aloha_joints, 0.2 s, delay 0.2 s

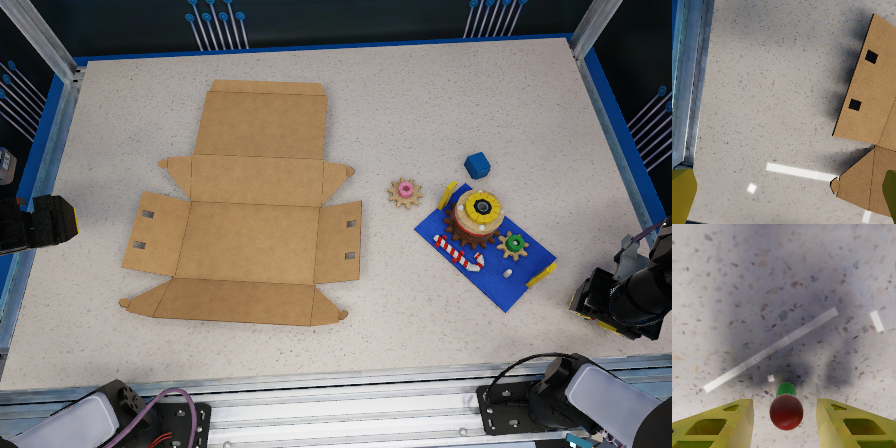R joints -41 70 33 -53 0 -6, 126 -409 23, 1 -1 -100, -55 -83 0, 31. L joints 31 73 71 -69 6 16, 246 416 191, 34 7 -94, 18 -98 -1, 93. Camera -1 6 696, 42 -1 -91, -5 -100 -1
[0.543, 1.280, 1.241, -1.198, 0.097, 0.284, 1.00, -0.722, 1.216, 0.582, -0.927, -0.002, -0.099, 0.33]

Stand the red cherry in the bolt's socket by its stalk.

[0.543, 1.280, 1.241, -1.198, 0.097, 0.284, 1.00, -0.722, 1.216, 0.581, -0.925, -0.002, -0.099, 0.22]
